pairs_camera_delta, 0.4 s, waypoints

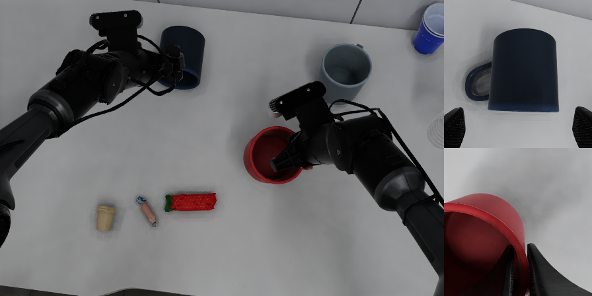R 126 -5 810, -19 2 98, 88 -44 18, 9. L -113 -147 845, 27 -24 93, 96 -3 -28, 83. Camera 874, 0 -33 -95

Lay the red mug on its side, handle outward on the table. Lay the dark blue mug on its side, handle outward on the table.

R: position x=-11 y=-31 z=+4 rotation rx=+10.5 ry=-5.5 rz=+6.7 grip=-9 | L: position x=-25 y=+73 z=-7 rotation rx=-7.3 ry=-4.3 rz=+2.1 grip=-11
